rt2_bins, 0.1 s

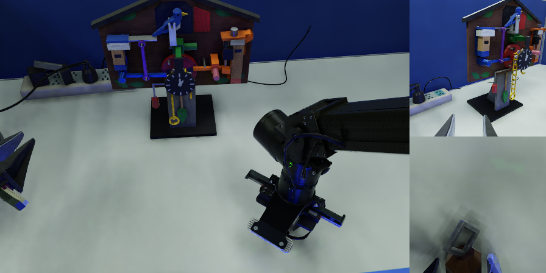R 291 -157 16, 0 0 -100, 64 76 0, 35. L 366 269 188, 79 -60 14, -61 -79 0, 22. Camera -43 22 618, 68 -6 -73, -9 -100 0

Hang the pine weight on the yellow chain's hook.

0 128 128 128 127 128 128 255 128 128 128 128 128 128 194
